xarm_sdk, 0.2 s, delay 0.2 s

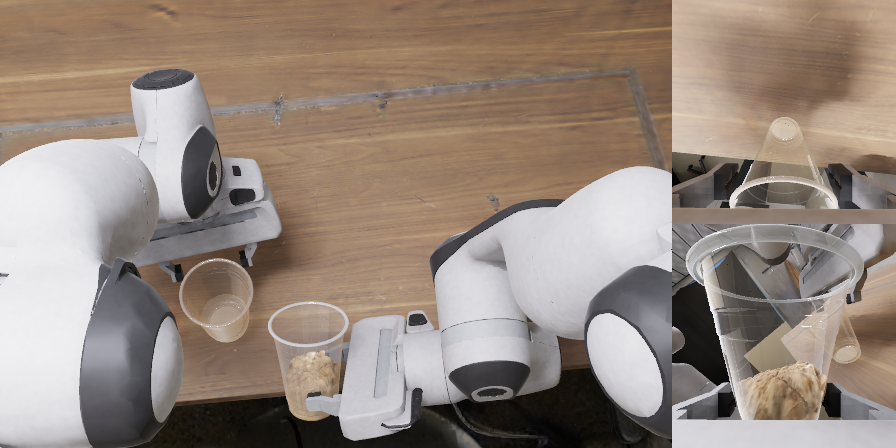R 273 30 129, 5 97 -23, 77 -19 -61, 70. L 443 159 120, -43 -5 -90, 13 -99 -1, 78. Camera 4 39 1145, 43 -4 -90, -10 -99 0
right.set_servo_cartesian([272.8, 30.1, 128.7, -110.3, -49.1, 12.4])
right.set_gripper_position(767)
left.set_servo_cartesian([443.2, 158.9, 120.5, -179.6, 25.5, 7.7])
left.set_gripper_position(849)

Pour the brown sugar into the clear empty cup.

right.set_servo_cartesian([270.0, 90.1, 143.4, -105.8, -39.4, 12.2])
right.set_gripper_position(758)
left.set_servo_cartesian([443.8, 157.9, 118.9, -180.1, 25.3, 7.2])
